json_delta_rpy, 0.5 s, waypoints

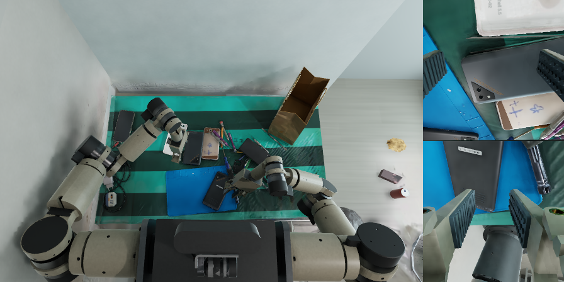R 204 -69 75, -23 40 -89, -33 -89 -32, 31. L 388 141 66, 0 1 -100, 96 -28 0, 76. Camera 72 13 1226, 30 0 -95, 2 -100 1

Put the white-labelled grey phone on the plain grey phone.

{"right": {"position": {"x": -8.0, "y": -7.8, "z": 0.2}, "rotation": {"roll": 0.0, "pitch": 0.0, "yaw": -0.9}, "grip": 0.39}, "left": {"position": {"x": 0.2, "y": 0.2, "z": 0.0}, "rotation": {"roll": 0.0, "pitch": 0.0, "yaw": 0.1}}}
